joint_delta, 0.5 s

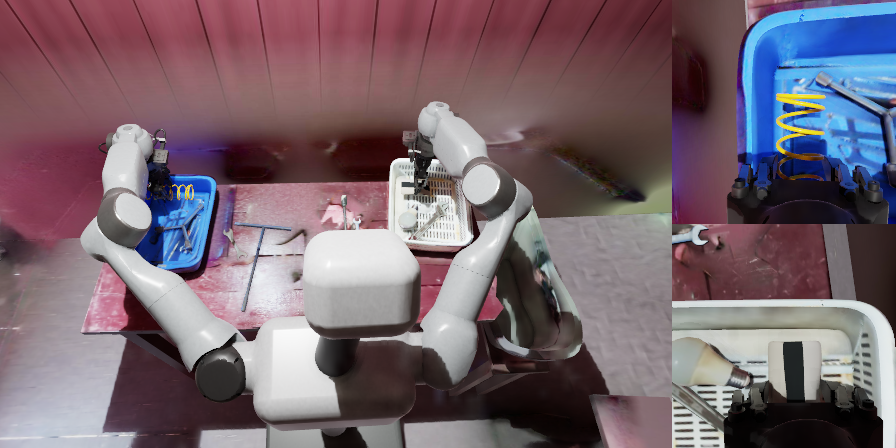R joints 61 64 -126 59 59 -15 -70, 614 -310 59, 1 0 -100, 99 -13 1, 59. L joints 118 54 -45 -50 -49 -16 61, 620 505 68, 17 -1 -99, -98 6 -17, 51. Camera -178 12 1158, 51 -4 -86, -5 -100 1

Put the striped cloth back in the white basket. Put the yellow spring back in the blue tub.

R468497502501502500530510 L537498498504504499465514
